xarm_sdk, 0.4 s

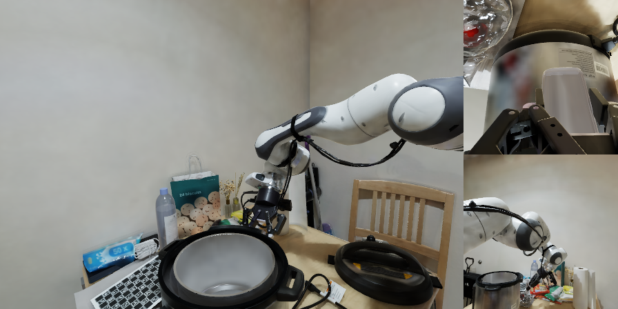R 676 54 166, -30 64 -71, -90 -43 -1, 52. Camera 201 468 535, 81 -57 -16, -58 -81 -5
arm.set_servo_cartesian([675.7, 54.2, 166.0, -179.5, 44.8, -64.4])
arm.set_gripper_position(505)

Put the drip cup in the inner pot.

arm.set_servo_cartesian([681.7, 54.7, 278.1, -182.0, 31.5, -69.2])
arm.set_gripper_position(113)
